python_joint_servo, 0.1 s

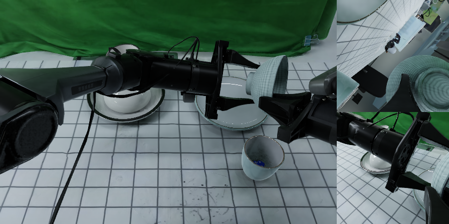R joints -1 91 -30 -64 -57 40, 358 -158 161, 70 65 -31, 64 -75 -13, 7. L joints -29 138 -105 -94 54 -12, 427 -144 139, 8 -98 -20, 64 -11 76, 59. Camera 20 13 505, 67 0 -74, 1 -100 1
right.servo_j([-0.013, 1.596, -0.526, -1.112, -1.001, 0.690])
right.gripper.move(0.007)
left.servo_j([-0.504, 2.417, -1.831, -1.641, 0.942, -0.208])
left.gripper.move(0.059)

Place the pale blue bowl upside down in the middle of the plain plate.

right.gripper.move(0.000)
left.servo_j([-0.508, 2.419, -1.839, -1.632, 0.936, -0.222])
